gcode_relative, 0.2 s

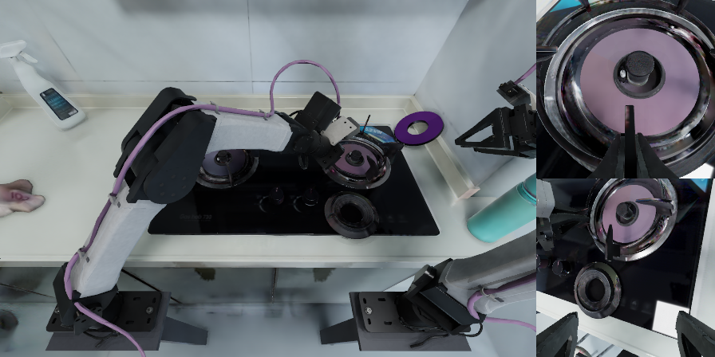R 258 -412 226, 41 45 -79, 17 -89 -42, 65. L 384 -206 63, 36 -65 -67, -88 -48 -1, 5. Camera -63 -15 544, 60 0 -80, 0 -100 0

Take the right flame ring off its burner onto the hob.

T1 G91 G1 X0.0 Y0.0 Z0.0 A0.0 B0.0 C0.0 S66.2
T2 G91 G1 X-0.9 Y-0.2 Z-6.1 A0.0 B0.3 C-0.1 S0.0
